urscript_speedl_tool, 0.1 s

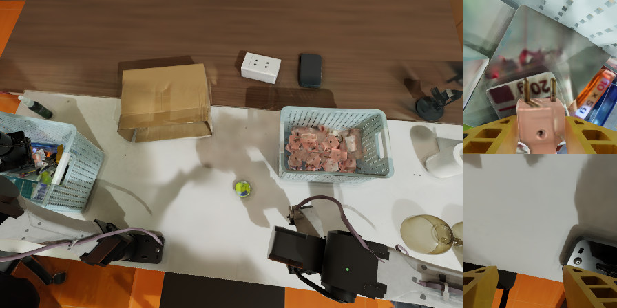R 146 621 -37, 1 100 -1, 98 -1 19, 49. L -625 671 214, -29 96 2, -33 -13 93, 32. Camera 719, -4 95 32, 100 4 0

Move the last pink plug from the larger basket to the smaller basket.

speedl(in_tool([0.000, 0.000, 0.000, 0.00, 0.00, 0.00]), a=5) # right
rq_move(120) # right
speedl(in_tool([0.018, 0.016, -0.123, -0.04, 0.02, 0.01]), a=5) # left
rq_move(255) # left
